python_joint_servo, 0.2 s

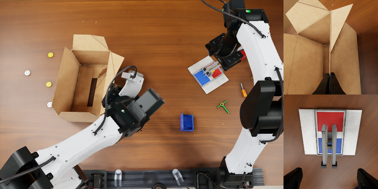R joints 0 117 103 -74 0 58, 396 -248 132, 0 1 -100, -86 -52 0, 64. L joints -50 82 52 -39 -55 -18, 289 116 178, 76 36 -54, -8 -78 -63, 3. Camera 32 32 908, 30 -1 -95, -2 -100 0
right.servo_j([0.003, 2.048, 1.791, -1.298, 0.003, 1.010])
right.gripper.move(0.064)
left.servo_j([-0.873, 1.437, 0.907, -0.681, -0.968, -0.308])
left.gripper.move(0.003)

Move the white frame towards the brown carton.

right.gripper.move(0.065)
left.servo_j([-0.872, 1.440, 0.904, -0.685, -0.960, -0.307])
left.gripper.move(0.000)
